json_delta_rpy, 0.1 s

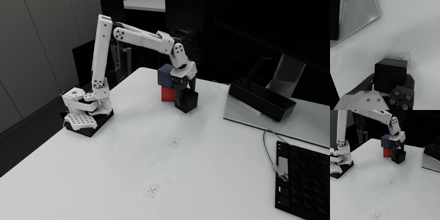R 204 169 39, 25 21 -94, -35 -89 -29, 50. Camera 326 -288 353, -31 72 -62, 92 39 -1

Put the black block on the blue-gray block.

{"arm": {"position": {"x": -0.1, "y": -0.2, "z": 4.1}, "rotation": {"roll": -0.2, "pitch": 0.3, "yaw": 0.0}, "grip": 0.38}}
